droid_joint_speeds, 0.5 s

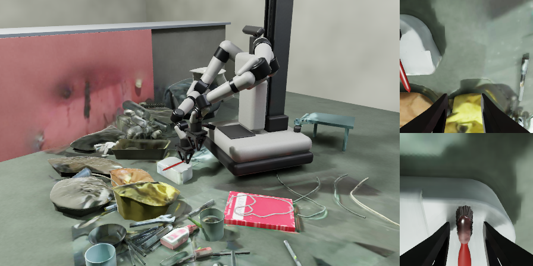R joints -31 3 -52 -66 -87 -62 -59, 394 49 84, 0 -1 -100, -37 93 -1, 35. L joints -66 53 -83 -93 -35 -31 -53, 385 203 219, -1 0 -100, -34 94 0, 35. Camera 896 1711 876, -31 -89 -34, -94 33 0

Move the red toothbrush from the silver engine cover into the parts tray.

[0.00, 0.02, 0.00, -0.01, 0.00, 0.00, 0.00, 1.00, 0.00, 0.00, 0.00, 0.00, 0.00, 0.00, 0.00, 0.60]
